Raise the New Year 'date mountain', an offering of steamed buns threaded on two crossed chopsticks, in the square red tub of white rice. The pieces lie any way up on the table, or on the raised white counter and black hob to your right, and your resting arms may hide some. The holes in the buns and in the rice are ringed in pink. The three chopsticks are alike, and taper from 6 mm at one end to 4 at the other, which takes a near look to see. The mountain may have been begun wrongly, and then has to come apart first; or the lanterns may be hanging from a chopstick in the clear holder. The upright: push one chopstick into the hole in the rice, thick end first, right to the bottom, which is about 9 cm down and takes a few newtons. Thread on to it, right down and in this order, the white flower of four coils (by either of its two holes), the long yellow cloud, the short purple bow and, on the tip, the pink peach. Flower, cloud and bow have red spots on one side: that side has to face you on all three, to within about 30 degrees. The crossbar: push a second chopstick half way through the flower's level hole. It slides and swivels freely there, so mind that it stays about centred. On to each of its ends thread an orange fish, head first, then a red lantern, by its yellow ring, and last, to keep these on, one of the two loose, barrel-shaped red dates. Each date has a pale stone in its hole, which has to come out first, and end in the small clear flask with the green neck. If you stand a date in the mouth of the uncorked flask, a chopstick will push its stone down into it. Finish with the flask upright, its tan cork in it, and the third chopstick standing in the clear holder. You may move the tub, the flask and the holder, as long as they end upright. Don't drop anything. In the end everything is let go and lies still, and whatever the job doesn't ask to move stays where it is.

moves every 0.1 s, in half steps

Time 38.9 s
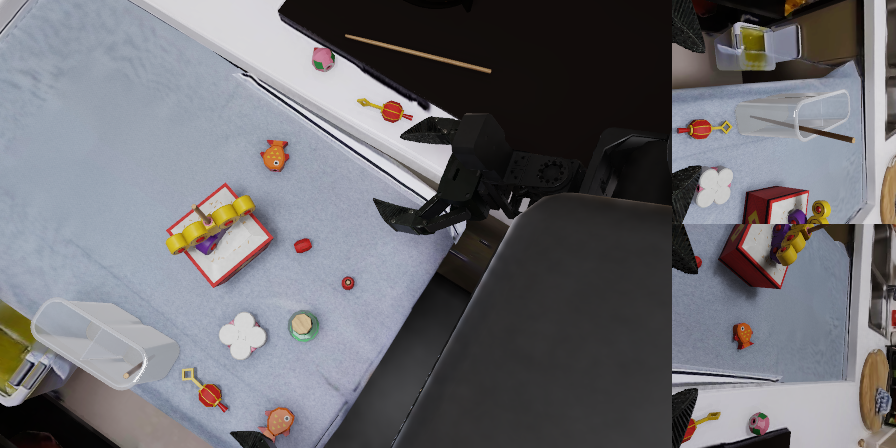C577 R514695314424557532540502592095e633622256 L458699223443560556569498572095e556624139

L496500509503500501500e495506499
L487502533507498503500e478522499
L479506562512494505500e455542499
L473508588517492506500e432558499
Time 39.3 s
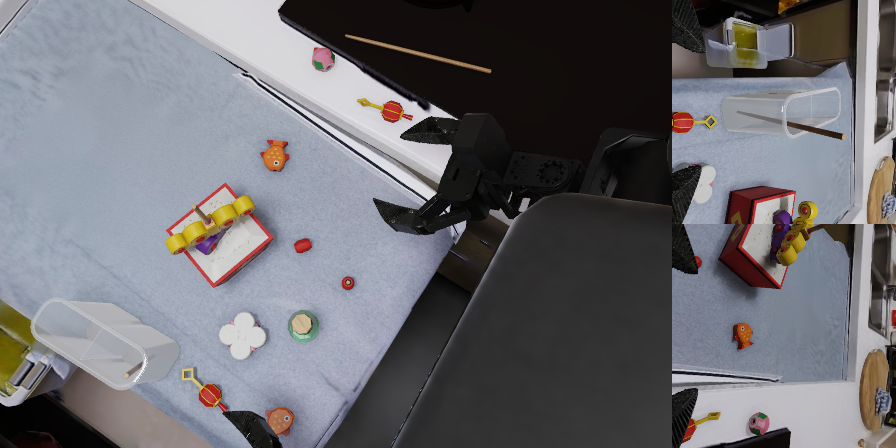C577 R514695314424557532540502592095e633622256 L454700231439555557566495575095e550629139

L471514596516492507500e412566501
L471522592512492505500e399566506
L469530577506492506500e390558510
L466538553500490507500e388548511
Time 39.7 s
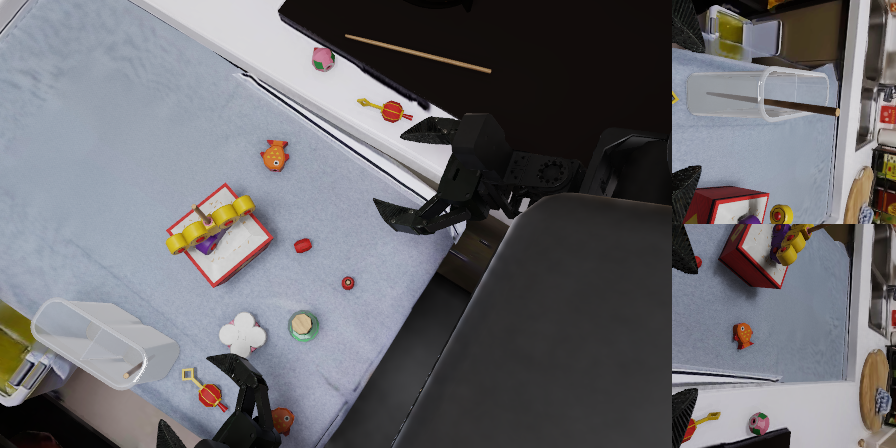C577 R514695314424557532540502592095e633622256 L448705246432549554559492580095e530641140

L464542529494490506500e395536511
L463540508491490505500e408524510
L464530498491492505500e429514510
L477518497493496504500e455508506
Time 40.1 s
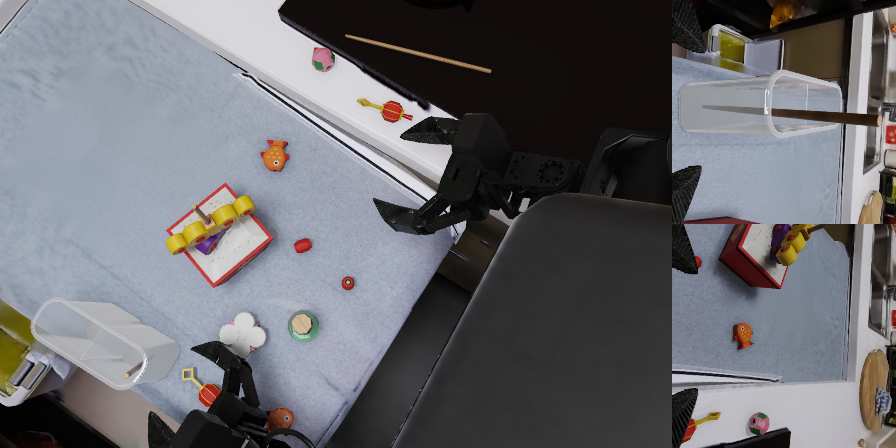C577 R514695314424557532540502592095e633622256 L441713247427550546553499585095e514645142

L488506500e480502502
hold
hold
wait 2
L493504504
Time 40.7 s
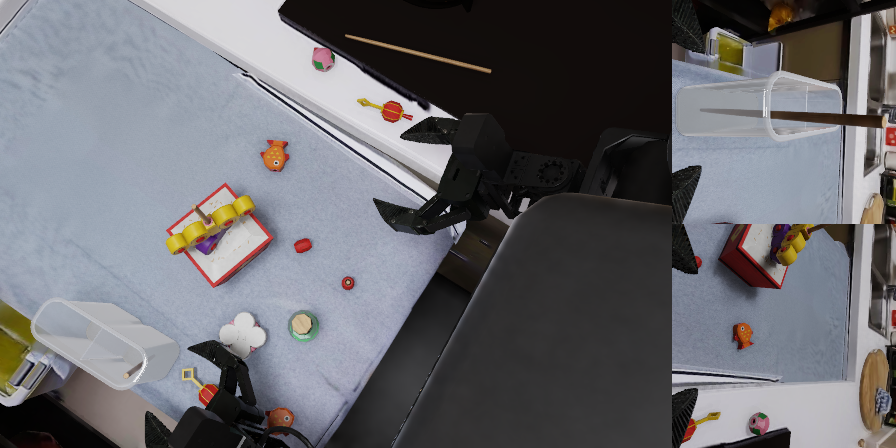C577 R514695314424557532540502592095e633622256 L440713247426550546553500585095e512646142

L485508509
L470518520
L458524527
L460522524
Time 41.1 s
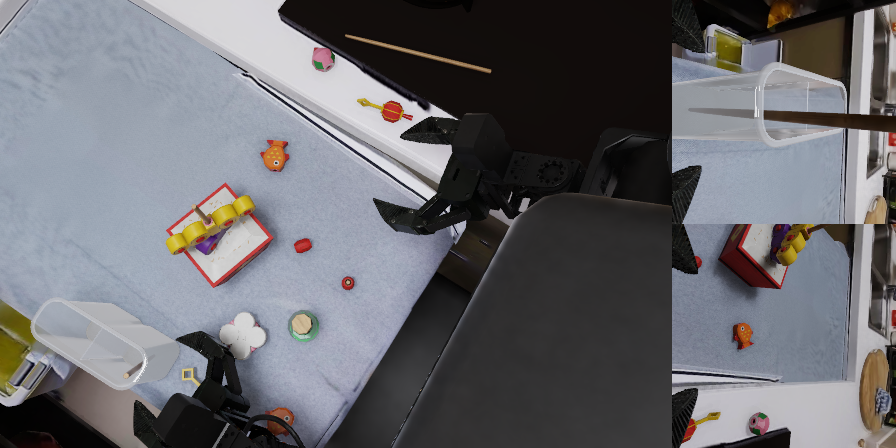C577 R514695314424557532540502592095e633622256 L434717251427550546553500585095e510648147

L467516519
L479512512
L486506508
L496504505
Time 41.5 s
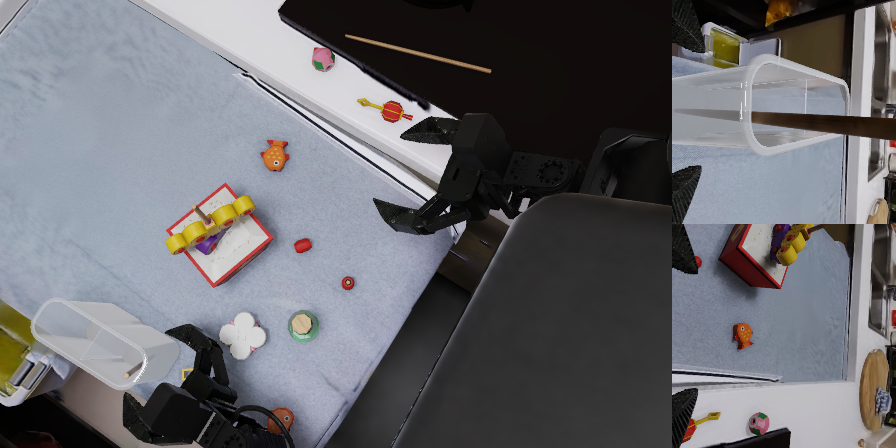C577 R514695314424557532540502592095e633622256 L430719253426550546553500585095e508650150

hold
hold
hold
hold
L500498500500502500460
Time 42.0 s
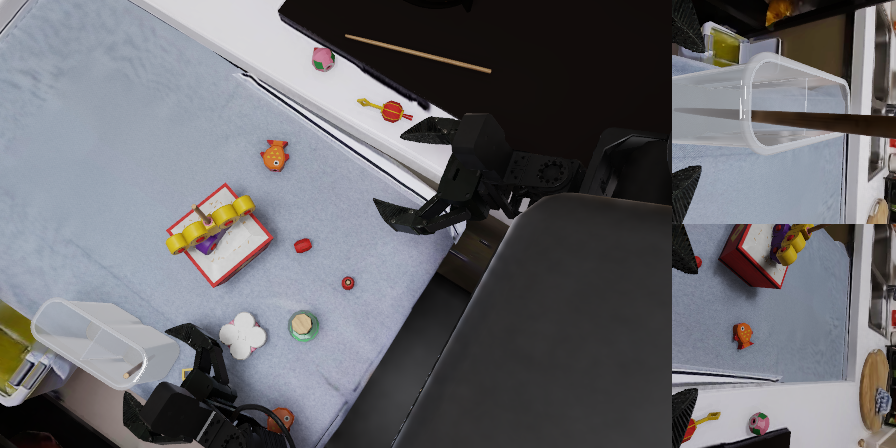C577 R514695314424557532540502592095e633622256 L430720253427550546553500585093e508650151

L500498500500502500460
L499500498500500500460
L500500500500500500460
L500500500500500500460
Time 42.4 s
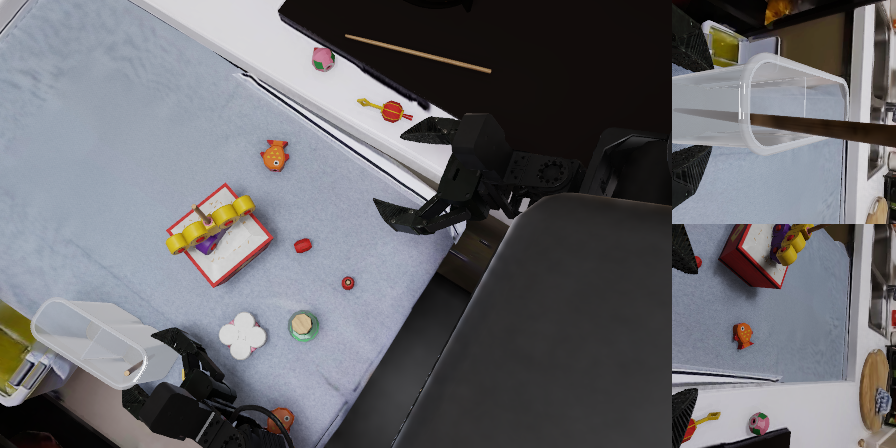C577 R514695314424557532540502592095e633622256 L430719253427550546553500585063e507650150

L499500498500500500460
L499500498500500500460
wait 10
L500494500
L500486500
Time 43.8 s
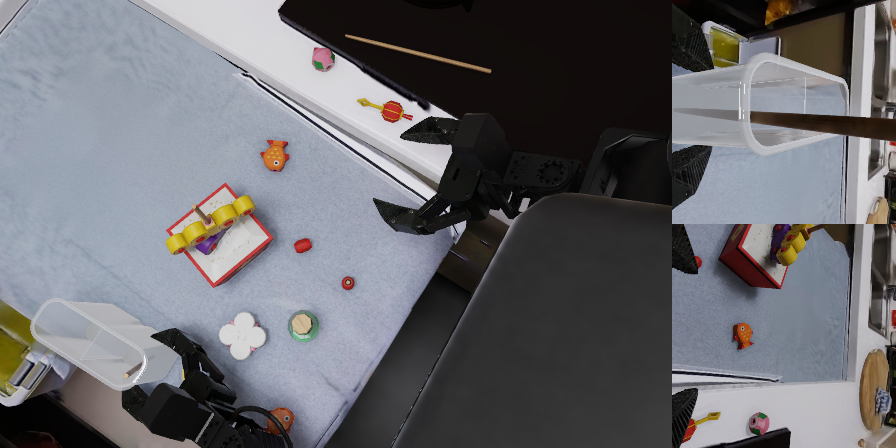C577 R514695314424557532540502592095e633622256 L430719253427550546553500585063e507650150

L496482505
L492482510
L476486519
L461488528
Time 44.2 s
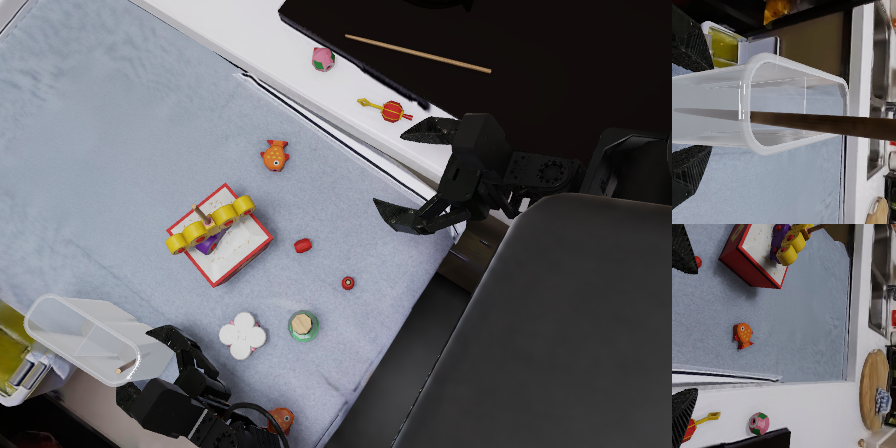C577 R514695314424557532540502592095e633622256 L428717255427551546553500585063e506651151

L448488538
L442490544
L439492546
L439492546
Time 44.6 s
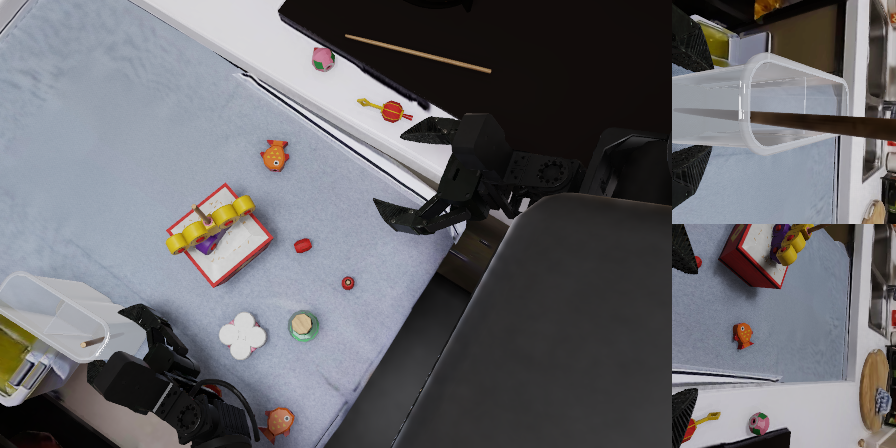C577 R514695314424557532540502592095e633622256 L417717263427551546553500585063e500653160

L439492546
L440490547
L442490544
L444492543
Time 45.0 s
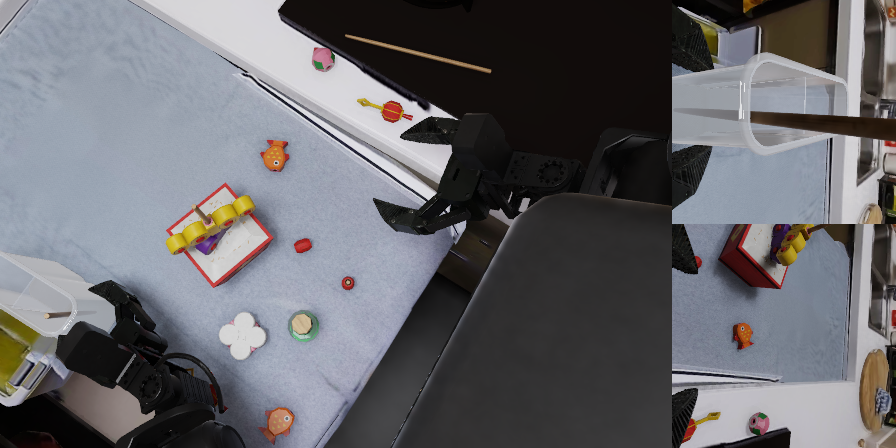C577 R514695314424557532540502592095e633622256 L406717271427551546553500585063e493655169

L455496534
L467496527
L481506516
L492510510
